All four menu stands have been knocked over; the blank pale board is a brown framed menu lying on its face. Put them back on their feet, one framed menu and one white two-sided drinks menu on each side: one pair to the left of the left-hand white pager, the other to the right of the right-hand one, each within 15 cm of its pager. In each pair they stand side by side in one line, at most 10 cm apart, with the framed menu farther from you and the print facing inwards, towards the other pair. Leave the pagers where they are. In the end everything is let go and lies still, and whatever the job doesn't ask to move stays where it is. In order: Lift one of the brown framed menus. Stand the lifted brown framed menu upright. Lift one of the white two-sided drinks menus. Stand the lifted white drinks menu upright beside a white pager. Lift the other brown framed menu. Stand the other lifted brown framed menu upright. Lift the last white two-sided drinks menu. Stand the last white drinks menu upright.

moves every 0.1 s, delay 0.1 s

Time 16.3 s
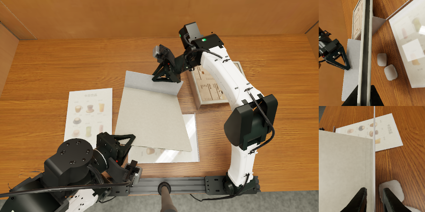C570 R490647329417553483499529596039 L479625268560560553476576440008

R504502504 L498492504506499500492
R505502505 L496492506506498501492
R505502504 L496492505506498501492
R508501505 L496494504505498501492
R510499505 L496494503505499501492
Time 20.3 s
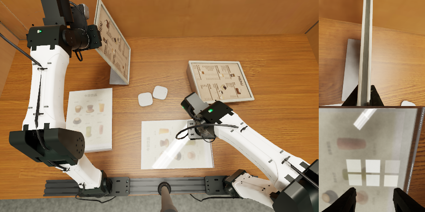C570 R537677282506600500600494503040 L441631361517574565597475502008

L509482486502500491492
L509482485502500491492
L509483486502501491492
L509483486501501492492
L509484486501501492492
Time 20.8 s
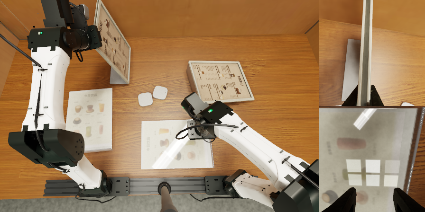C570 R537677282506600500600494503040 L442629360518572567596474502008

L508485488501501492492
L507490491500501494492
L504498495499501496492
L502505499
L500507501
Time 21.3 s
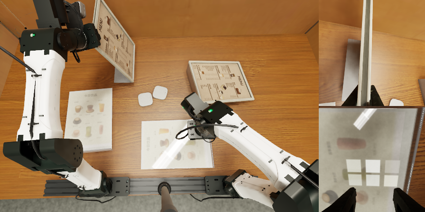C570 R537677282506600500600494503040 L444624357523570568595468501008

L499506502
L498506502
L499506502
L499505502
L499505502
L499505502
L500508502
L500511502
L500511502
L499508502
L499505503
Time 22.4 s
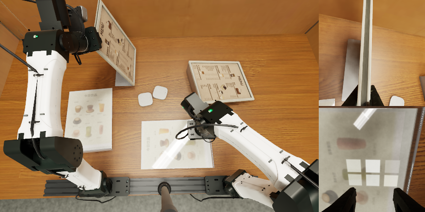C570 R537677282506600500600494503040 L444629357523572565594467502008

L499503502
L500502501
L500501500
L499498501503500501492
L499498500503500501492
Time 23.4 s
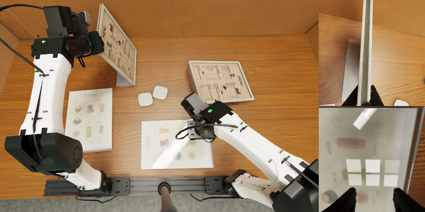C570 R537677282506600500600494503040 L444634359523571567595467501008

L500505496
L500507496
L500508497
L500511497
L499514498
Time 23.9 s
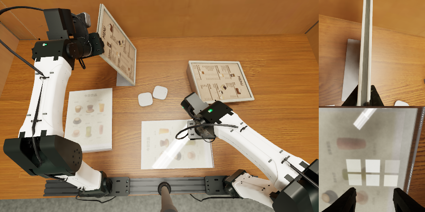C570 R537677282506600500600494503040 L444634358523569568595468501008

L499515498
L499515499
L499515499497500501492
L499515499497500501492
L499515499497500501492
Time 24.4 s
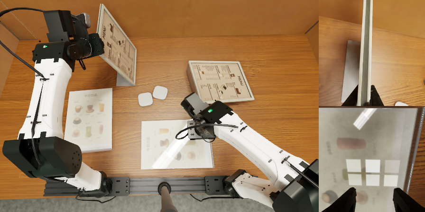C570 R537677282506600500600494503040 L444634358523568569595467500008

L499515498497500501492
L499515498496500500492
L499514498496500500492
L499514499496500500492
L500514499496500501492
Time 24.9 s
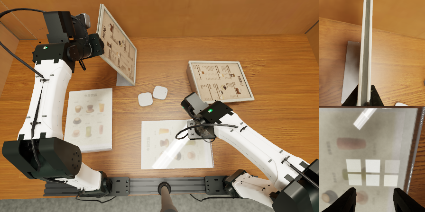C570 R537677282506600500600494503040 L444634358524568570594467500008

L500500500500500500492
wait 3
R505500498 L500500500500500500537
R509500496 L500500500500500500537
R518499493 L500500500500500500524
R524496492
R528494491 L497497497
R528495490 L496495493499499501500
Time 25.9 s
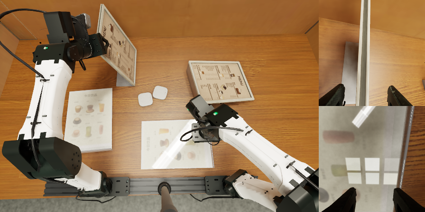C570 R543678279506600499600494501040 L444634358525567570594466499045

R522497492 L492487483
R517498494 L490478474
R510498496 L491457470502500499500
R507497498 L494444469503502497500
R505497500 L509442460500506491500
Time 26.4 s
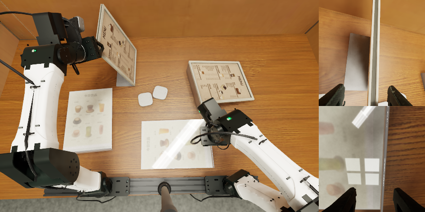C570 R548678276506600500600494503040 L441628348525571566593464503045

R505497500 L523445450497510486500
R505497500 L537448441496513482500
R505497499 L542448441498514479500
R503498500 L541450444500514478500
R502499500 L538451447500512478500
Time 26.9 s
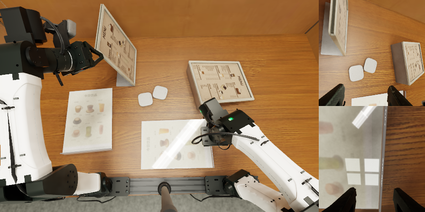C570 R548677276505600500600495503040 L452613325549570552583444498045

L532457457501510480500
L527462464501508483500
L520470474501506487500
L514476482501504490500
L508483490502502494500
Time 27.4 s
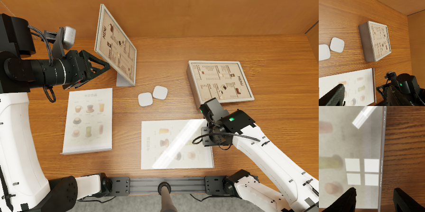C570 R549677276505600500600495503040 L461602311567560544570429492045

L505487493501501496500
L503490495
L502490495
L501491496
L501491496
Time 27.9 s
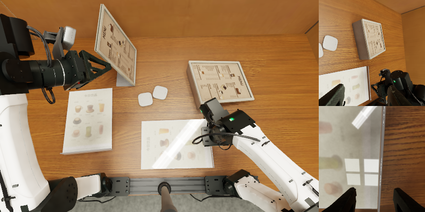C570 R549677276506600500600494503040 L462600310569558544568427491045

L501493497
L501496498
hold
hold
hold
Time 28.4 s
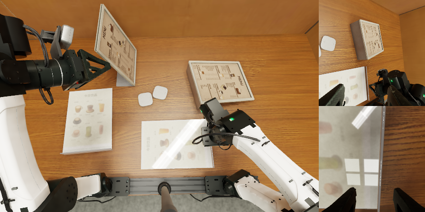C570 R549677276506600500600494503040 L462599310569557544567426491045

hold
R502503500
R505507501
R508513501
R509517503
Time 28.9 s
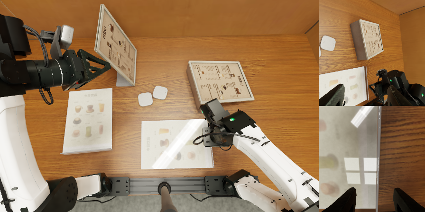C570 R551680276506600499600494502040 L462599310569557544567426491045

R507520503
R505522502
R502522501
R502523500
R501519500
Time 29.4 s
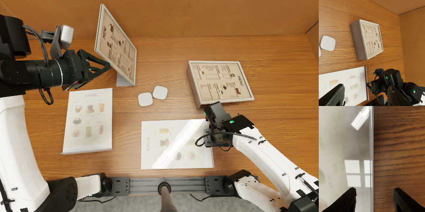C570 R553688276505600501600495502040 L462599310569557544567426491045

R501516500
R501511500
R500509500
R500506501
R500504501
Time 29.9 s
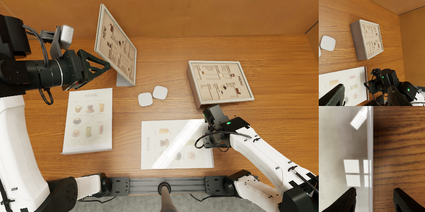C570 R553692276506600500600494502040 L462599310569557544567426491045

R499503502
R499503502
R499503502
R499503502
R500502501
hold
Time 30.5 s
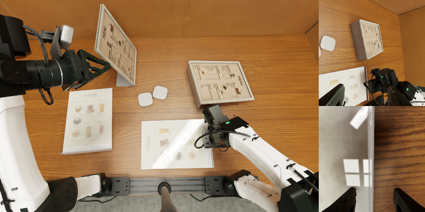C570 R553693276506600500600494503040 L462599310569557544567426491045

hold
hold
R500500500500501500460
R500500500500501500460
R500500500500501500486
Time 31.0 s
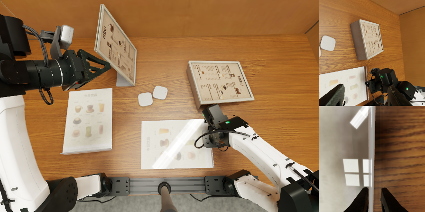C570 R553693276506600500600494503003 L462599310569557544567426491045

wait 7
R499497501
R499495501
R497487503
R496480506
R493469510
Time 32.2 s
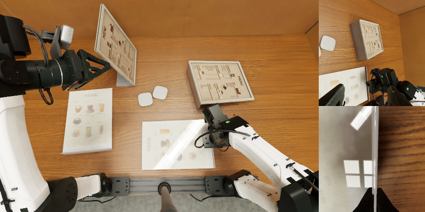C570 R553691275507600497600493502003 L462599310569557544567426491045

R489461515504500502497
R476456513504502510497
R464454507503504519497
R453456499500507528497
R446459494497508535497
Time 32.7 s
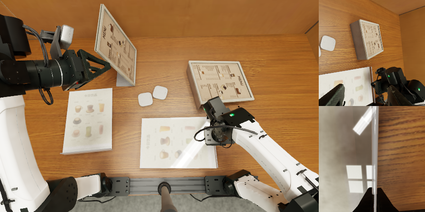C570 R550679275503600494600497498003 L462599310569557544567426491045

R439459506499507539497
R434457519501506542497
R436453537505505541497
R441451547507505540497
R450452547507505537497
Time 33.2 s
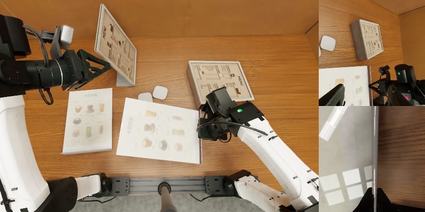C570 R533668284465594498593534490003 L462599310569557544567426491045

R458450543507505534497
R466452535506504530497
R471453530506503527497
R476459520504501523497
R480464515504500519497
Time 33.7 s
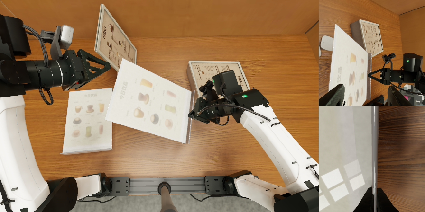C570 R525659298443582508580557484003 L462599310569557544567426491045

R483469509504498516497
R485472507504497513497
R486473506504497512497
R486474506505497511497
R487474506505497511497
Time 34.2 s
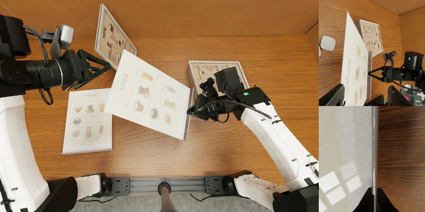C570 R524658299440580508578560483003 L462599310569557544567426491045

R487474506505497511497
R488477504504497510497
R491484500502498507497
R494490498501498505497
R496493499501499503497
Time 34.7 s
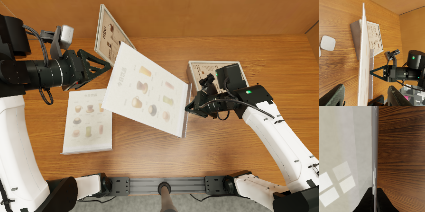C570 R521653300434574509573567486003 L462599309569557544567426491045

R498495499
R499497500
R500498500
hold
hold
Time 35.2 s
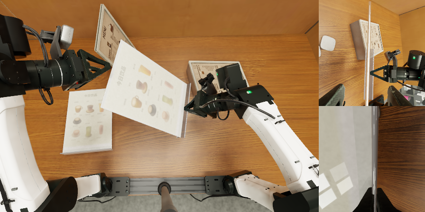C570 R520652300432573509572568487003 L462599309569557544567426491045

hold
hold
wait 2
L504504503500500500489
L508508506500500500489
L514515511499500500494
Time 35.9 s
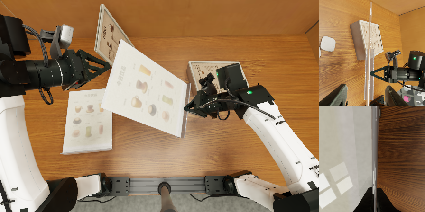C570 R520652300432573510572568487003 L463598310569556546567427488035

L520523514496499500500
L521527515495498499500
L518527514493497499500
L512522509493496500500
L508517506495496500500
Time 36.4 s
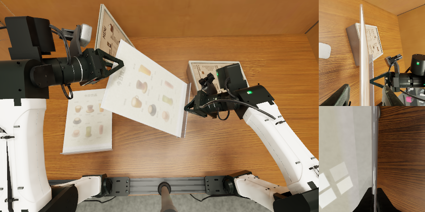C570 R520652300433573510572568487003 L471605316570556545567427487034

L503513504496497500500
L501510502496497500500
L501508501497498500500
L501508501497498500500
L501508501
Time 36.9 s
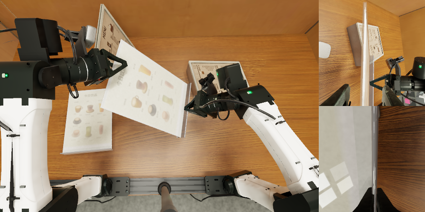C570 R520652300433573510572568487003 L472605316569556545567426489034

L501508502
L500507501
L500504501
L500502501
hold
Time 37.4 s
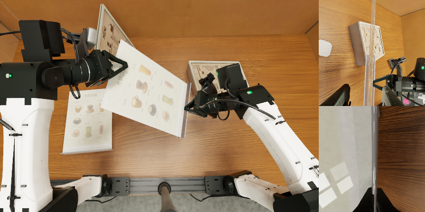C570 R520652300433573510572568487003 L472607316569557545567426491034

hold
hold
L500500500500501500466
L500500500500501500466
L500500500500501500490
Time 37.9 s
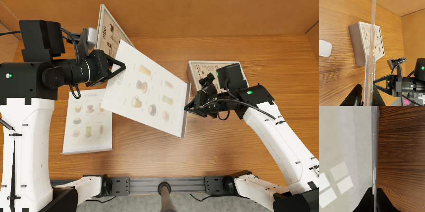C570 R521652300433574510573568487003 L472607316569557545567426490003

hold
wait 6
R499499499500500501540
R500499499500500501540
R502502499499500499525 L501498501
R504509499497501496500 L503493500503501498498
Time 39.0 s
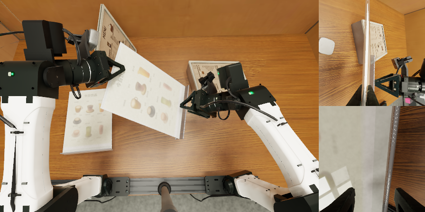C570 R519649300430570511570571490043 L471610317567560544569428493003

R505511500497501496500 L504492499503501498498
R505511500498501496500 L503492499502501498498
R504511500498501496500 L503493498
R504510500498501497500 L502493498
R506506499498501497500 L502494498
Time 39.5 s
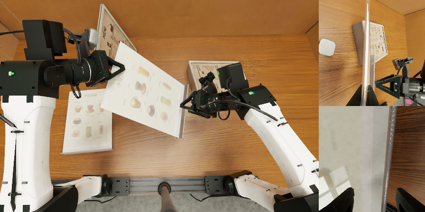C570 R520650300431572511571569488044 L471609317567559544569428492003

R508500498 L502494498
R515489498 L502495499
R521478500 L501496499
R528465511507502502500 L499499499501499501498
R532458519511504504500 L497501500501498503498
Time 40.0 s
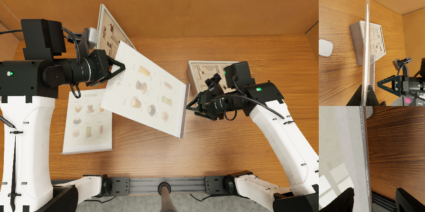C570 R528647299435575509573566480044 L472608317568558544568427491003

R535456537517512508500 L494505500502497508498
R535459552521518511500 L490509500502496513498
R536456556524520514500 L483514500504494521498
R537451551522520516500 L477517500504492528498
R536448541520518516500 L470519498504491535498
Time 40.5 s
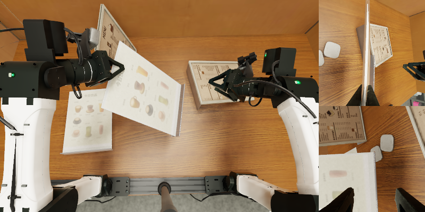C570 R548631324436557551560579486044 L470611317556567548579439492003

R533448533519515516500 L463520498504491539498
R527453522516512514500 L457517499505490541498
R522460514512509512500 L453513498505490543498
R513470505507505509500 L454511498505490541498
R507477501505503507500 L454509498505490540498
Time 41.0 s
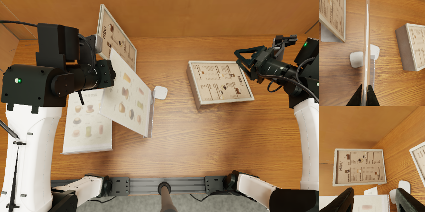C570 R560618335441539571548587493044 L461616315525581553596473496003

R502481498505501505500 L462518499503491531498
R499484497504500503500 L469529498501493523498
R497488495503499502500 L476534499499495517498
R497489495503499502500 L482533498497496513498
R497489495503499501500 L484525498498497512498
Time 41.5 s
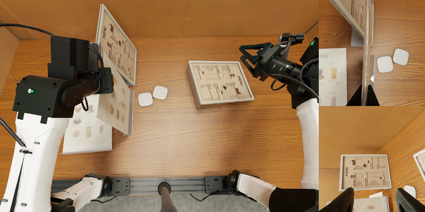C570 R561616336441536572545589493044 L455623315508582557600490501003

R497489495503499501500 L485519497499497511498
R497491495503499501500 L486513497499498510498
R498494497 L486510497499498510498
R499499498 L486509498499498510498
R500503500 L486509498499498510498
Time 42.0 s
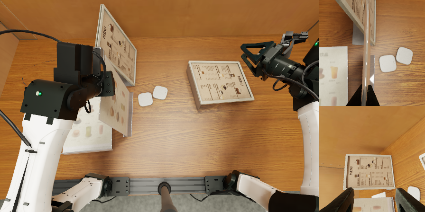C570 R560613334440533573545589497044 L455625315507582557600491501003

R501504500 L486510498499498510498
R501504500 L486510498499498510498
R500504500 L487507499499497509498
R500504500 L490503500500497507498
R500502500 L493501500500498505498
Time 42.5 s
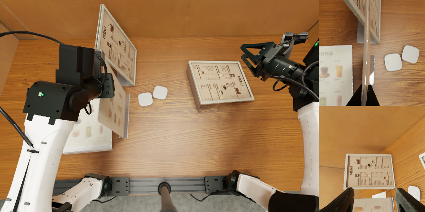C570 R561613334440533573544590496044 L453627315502582557600497501003

L495502500500499503498
L497501500
hold
hold
hold
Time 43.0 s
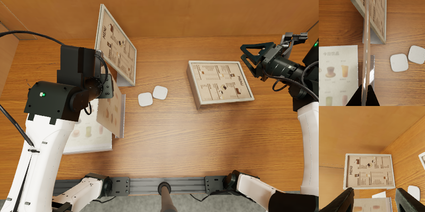C570 R561613334440533573544590496044 L452627315499582557600500502003

hold
L501502500
L501505500
L501506500
L500508499
L500509499
L500507499
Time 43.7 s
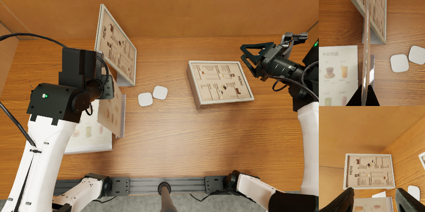C570 R561613334440533573544590496044 L452630315499582557600500502003

L501507499
L501510500
L501511501
L501511502
L501511502497499500498
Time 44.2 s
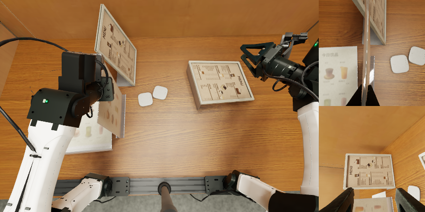C570 R561613334440533573544590496044 L451630314499581559600500502003

L501511502497499500498
L501511502497499500498
L501511502497499500498
L500500500500500500498
L500500500
hold
